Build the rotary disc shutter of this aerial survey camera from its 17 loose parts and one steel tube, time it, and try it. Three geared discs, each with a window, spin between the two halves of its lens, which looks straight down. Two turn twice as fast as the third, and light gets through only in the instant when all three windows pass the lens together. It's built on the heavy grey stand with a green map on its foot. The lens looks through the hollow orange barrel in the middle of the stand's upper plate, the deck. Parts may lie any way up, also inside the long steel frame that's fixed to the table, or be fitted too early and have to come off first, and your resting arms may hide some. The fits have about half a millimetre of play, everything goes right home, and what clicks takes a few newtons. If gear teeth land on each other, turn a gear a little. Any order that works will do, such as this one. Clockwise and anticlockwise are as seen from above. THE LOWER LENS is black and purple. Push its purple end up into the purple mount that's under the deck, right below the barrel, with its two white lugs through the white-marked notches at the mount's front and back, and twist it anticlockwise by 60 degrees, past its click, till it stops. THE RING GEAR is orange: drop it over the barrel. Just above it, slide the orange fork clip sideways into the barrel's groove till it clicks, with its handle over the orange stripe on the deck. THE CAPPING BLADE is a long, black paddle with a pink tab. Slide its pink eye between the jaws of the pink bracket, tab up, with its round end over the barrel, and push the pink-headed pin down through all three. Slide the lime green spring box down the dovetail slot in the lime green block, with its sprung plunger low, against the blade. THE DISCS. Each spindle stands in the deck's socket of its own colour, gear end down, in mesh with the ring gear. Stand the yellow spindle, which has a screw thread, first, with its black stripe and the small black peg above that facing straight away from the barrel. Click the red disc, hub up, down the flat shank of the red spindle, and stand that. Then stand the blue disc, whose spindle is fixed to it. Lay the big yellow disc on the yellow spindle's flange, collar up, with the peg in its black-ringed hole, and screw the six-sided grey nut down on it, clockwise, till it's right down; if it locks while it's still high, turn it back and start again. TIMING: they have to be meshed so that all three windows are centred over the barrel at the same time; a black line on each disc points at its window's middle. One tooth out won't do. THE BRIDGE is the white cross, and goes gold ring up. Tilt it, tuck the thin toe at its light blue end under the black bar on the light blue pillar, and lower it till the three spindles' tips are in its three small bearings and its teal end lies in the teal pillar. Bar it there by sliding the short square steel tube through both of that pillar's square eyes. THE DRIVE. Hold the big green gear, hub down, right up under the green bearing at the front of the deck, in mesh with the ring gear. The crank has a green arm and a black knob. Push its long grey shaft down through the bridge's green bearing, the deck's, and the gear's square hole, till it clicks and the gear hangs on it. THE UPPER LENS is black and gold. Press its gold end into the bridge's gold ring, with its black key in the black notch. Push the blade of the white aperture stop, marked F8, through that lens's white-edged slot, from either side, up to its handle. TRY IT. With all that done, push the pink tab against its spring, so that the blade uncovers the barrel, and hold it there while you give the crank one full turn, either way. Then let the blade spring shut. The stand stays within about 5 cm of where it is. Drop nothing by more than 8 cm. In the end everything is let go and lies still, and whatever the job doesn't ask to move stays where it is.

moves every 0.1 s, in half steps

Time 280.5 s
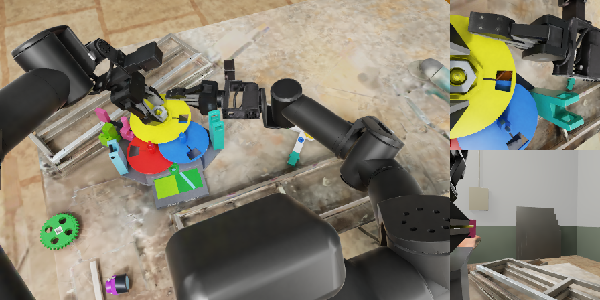C559 R459669392400502506502600501003e572650333 L458664375550587502506499400052e415596291

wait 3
L500498500500482500500
L499498502500466500500
L501496498500462500500
L504496497500462500500
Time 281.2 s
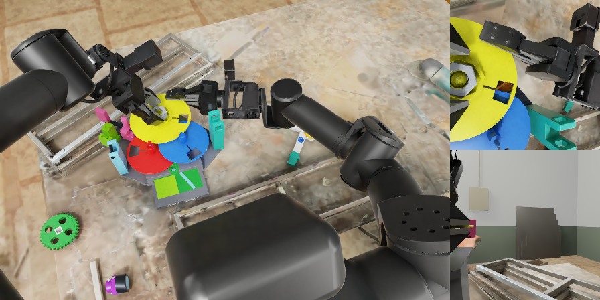C559 R459669392400502506502600501003e572650333 L457665375548587514530499405052e413593288

L505496496500462500500
L504496497500462500500
L504496497500462500500
L504494497501462498500
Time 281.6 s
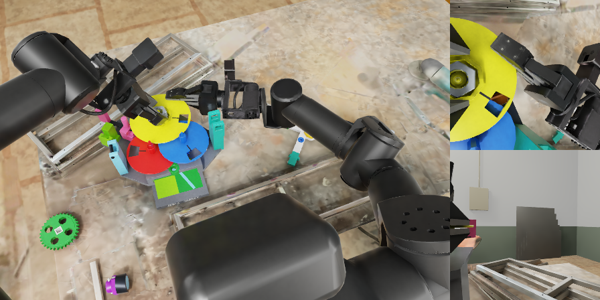C559 R459669392400502506502600501003e572650333 L457664375541587528557499418052e410590286

L504494497501464498500
L503496499500464500500
L504498500500462500500
L505500498500462500500
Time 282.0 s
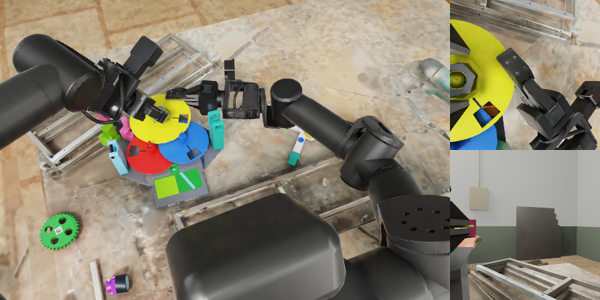C559 R459669392400502506502600501003e572650333 L457664376531587539579500438052e409590284

L504500497498462499500
L504500497499462497500
L501500498501462498500
L501500498500462500500
